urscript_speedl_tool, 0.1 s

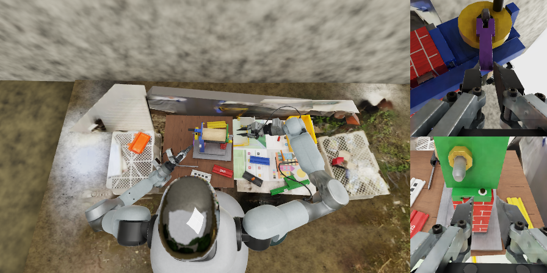R 182 1101 407, -86 50 9, 10 -2 99, 23. L -78 1129 337, 74 -36 57, -4 -87 -50, 13. Camera 1337, 0 94 33, 100 0 0

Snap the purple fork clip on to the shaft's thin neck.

speedl(in_tool([0.000, 0.000, 0.000, 0.00, 0.00, 0.00]), a=5) # right
rq_move(190) # right
speedl(in_tool([0.023, 0.000, 0.024, 0.00, 0.00, 0.00]), a=5) # left
rq_move(255) # left
